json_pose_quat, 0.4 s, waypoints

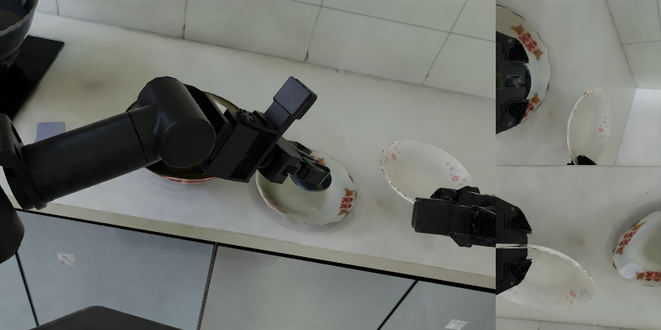R 585 -428 84, 71 5 -71, 70 6 71, 5. L 623 -193 104, 54 -66 -53, -76 -65 3, 14. Camera -18 -27 708, 71 -5 -70, 9 -98 17
{"right": {"position": [0.585, -0.428, 0.084], "rotation": [0.262, 0.627, 0.678, 0.280], "gripper": 0.005}, "left": {"position": [0.623, -0.193, 0.104], "rotation": [0.214, 0.796, -0.363, 0.435], "gripper": 0.014}}

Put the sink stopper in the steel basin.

{"right": {"position": [0.573, -0.280, 0.080], "rotation": [0.216, 0.601, 0.724, 0.258], "gripper": 0.000}, "left": {"position": [0.668, -0.043, 0.122], "rotation": [0.181, 0.811, -0.308, 0.463], "gripper": 0.000}}
